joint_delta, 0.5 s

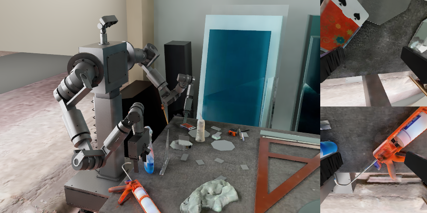R joints 130 -45 -86 -101 39 142 15, 418 -538 133, 2 1 -100, 2 -100 -1, 96. L joints 45 78 -53 -90 -49 110 -79, 445 202 81, -8 -33 -94, 26 -92 30, 88. Camera 933 -1679 896, -32 88 -34, 94 34 0

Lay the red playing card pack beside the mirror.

L454443646429476583782499
